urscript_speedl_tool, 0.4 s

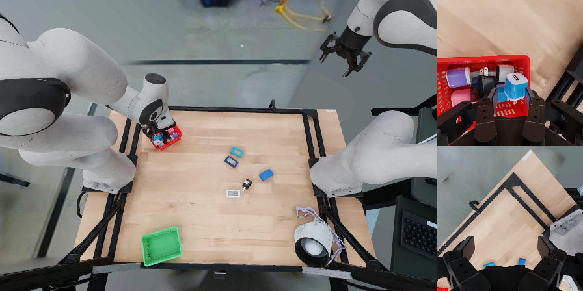R 414 532 547, 0 100 0, 70 0 -72, 85. L -275 852 438, -22 96 -16, -79 -27 -55, 39. Camera 930, 2 91 41, 100 -2 0

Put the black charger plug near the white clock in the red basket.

speedl(in_tool([0.000, 0.000, 0.000, 0.00, 0.00, 0.00]), a=5) # right
rq_move(0) # right
speedl(in_tool([0.001, 0.000, 0.002, 0.00, 0.00, 0.00]), a=5) # left
rq_move(140) # left
